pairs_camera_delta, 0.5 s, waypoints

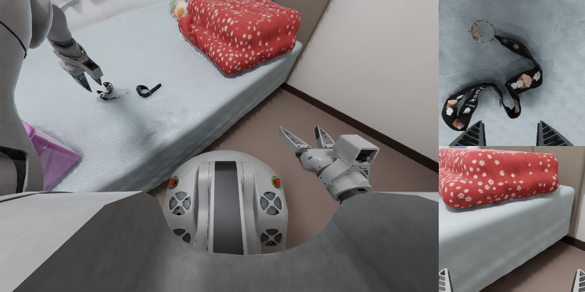R 283 -58 436, 0 -68 74, 100 -1 -1, 119. L -651 -312 636, -44 23 87, -41 81 -42, 51. Base. Head 0 62. Camera 482, 0 -46 -89

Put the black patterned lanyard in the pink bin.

R: position x=+0 y=+0 z=+0 | L: position x=+0 y=+16 z=+29 rotation rx=+0.1 ry=-0.1 rz=+0.0 grip=-7 | head pan=+0.0 tilt=-0.2
